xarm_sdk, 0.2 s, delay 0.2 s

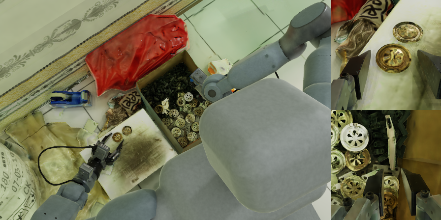R 330 -181 77, 22 -9 -97, 28 -95 15, 21. L 322 212 107, 50 -71 -49, -82 -57 0, 52. Camera 16 158 1479, 23 -12 -97, -46 -89 0
right.set_servo_cartesian([330.2, -181.4, 77.3, 171.4, -10.5, 17.8])
right.set_gripper_position(178)
left.set_servo_cartesian([321.8, 211.6, 107.0, -179.8, -60.4, -55.4])
left.set_gripper_position(434)

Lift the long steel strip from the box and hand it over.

right.set_servo_cartesian([330.7, -190.0, 36.3, 171.2, -10.1, 17.8])
right.set_gripper_position(176)
left.set_servo_cartesian([321.8, 211.6, 107.0, -179.8, -60.4, -55.6])
left.set_gripper_position(446)
